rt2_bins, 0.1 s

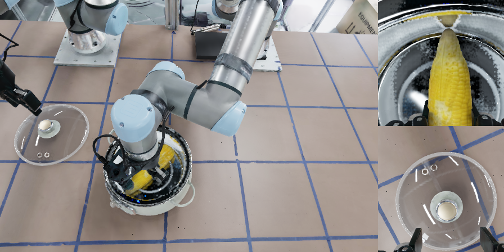R 449 -406 162, -1 0 -100, -39 -92 0, 68. L 604 -57 68, 0 0 -100, -66 -75 0, 45. Camera 815 17 707, -50 7 -87, 2 100 6

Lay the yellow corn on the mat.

0 128 128 128 128 128 128 51 128 128 128 128 128 128 241
